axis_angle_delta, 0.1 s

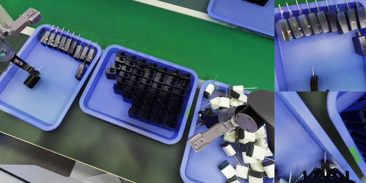R 383 -296 19, 5 25 -97, 58 78 23, 2. L 342 357 95, 8 -3 -100, -22 -98 1, 20. Camera 156 -113 763, 33 11 -94, 32 -95 0

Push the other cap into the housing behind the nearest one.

right position: 0.0 -0.3 1.1; rotation: 0.52 0.77 0.37 4.2; gripper: 0.0
left position: 0.3 -1.3 0.0; rotation: -0.44 -0.38 -0.81 5.0; gripper: 1.7
